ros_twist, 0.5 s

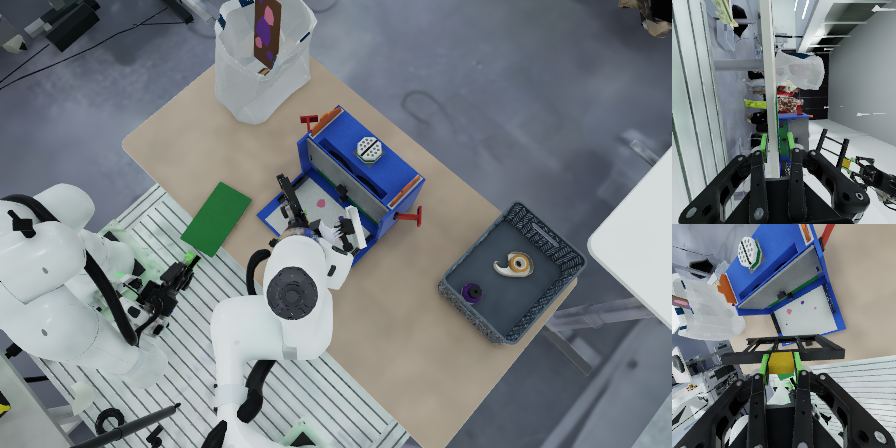R 406 -34 300, 41 36 -84, -30 -81 -50, 35. L 185 200 4, 98 22 0, 0 0 100, 31. Camera 255 -259 1183, 21 20 -96, 68 -73 0

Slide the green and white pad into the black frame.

right_twist: {linear: {x: 0.000, y: 0.000, z: 0.000}, angular: {x: 0.00, y: 0.00, z: 0.00}}
right_gripper: {position: 0.000}
left_twist: {linear: {x: 0.072, y: 0.025, z: 0.001}, angular: {x: 0.00, y: 0.00, z: 0.00}}
left_gripper: {position: 0.028}
